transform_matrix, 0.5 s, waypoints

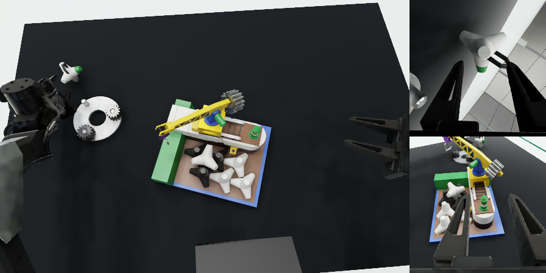R 350 -227 267, 44 89 -12, 90 -44 1, 36. L 599 409 65, 86 8 -51, 44 39 81, 42. Camera 230 41 677, 30 -2 -95, -7 -100 0
right matrix: 0.043 0.899 0.437 0.350 0.109 -0.439 0.892 -0.227 0.993 0.009 -0.117 0.267; gripper: 0.036
left matrix: -0.258 0.443 0.859 0.599 0.919 0.388 0.076 0.409 -0.299 0.808 -0.507 0.065; gripper: 0.042

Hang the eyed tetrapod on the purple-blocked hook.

right matrix: 0.041 0.905 0.423 0.348 0.105 -0.425 0.899 -0.224 0.994 0.008 -0.112 0.268; gripper: 0.035
left matrix: -0.264 0.432 0.862 0.632 0.921 0.378 0.092 0.414 -0.287 0.819 -0.498 0.052; gripper: 0.040
